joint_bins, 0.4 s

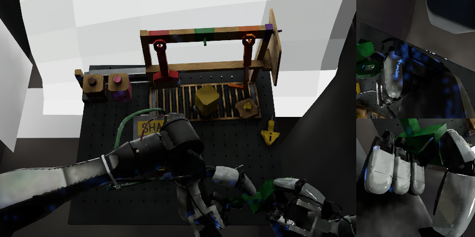R joints -48 -21 35 -124 34 -115, 324 -208 136, 95 4 -30, 30 -31 90, 2, tips 52 92 70, 52 65 74, 28 80 14, 41 79 -2, 54 79 -14. L joints 6 -96 72 -12 84 -83, 305 -136 119, 28 -85 -45, -32 35 -88, 38, tips 39 -106 75, 39 -42 77, 23 -73 15, 37 -72 0, 53 -72 -12. Camera 147 -12 851, 43 0 -90, -4 -100 -2

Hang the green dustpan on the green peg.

128 128 128 128 129 127 0 128 128 128 128 128 128 128 128 128 128 128 128 128 128 128 120 154 101 126 135 126 117 128 128 128 128 128 128 128 128 128 128 128 128 128 128 128
